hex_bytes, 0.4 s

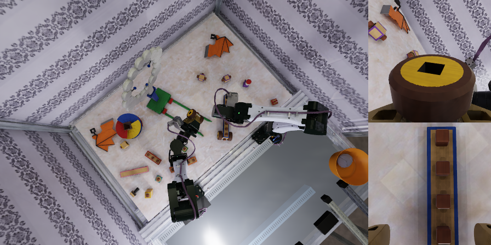R 224 883 168, 2 94 34, 100 1 -9, 66. L 46 805 112, 51 5 86, 49 -84 -24, 31. Camera 950, -1 99 11, 100 1 0

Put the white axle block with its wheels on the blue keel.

8208138B881A80F83451A800800800800800800FFF
